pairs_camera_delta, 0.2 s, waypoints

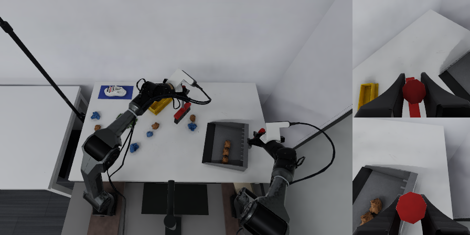R 358 73 862, -3 -31 95, 100 -6 1, 20. L 37 -119 874, 54 -12 83, 69 63 -36, 19. Camera 957, 0 -50 -87

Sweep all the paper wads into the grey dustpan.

R: position x=+0 y=+0 z=+0 rotation rx=+0.0 ry=-0.1 rz=+0.0 grip=-20 | L: position x=+9 y=+13 z=+21 rotation rx=-0.3 ry=+2.4 rz=+0.9 grip=-19
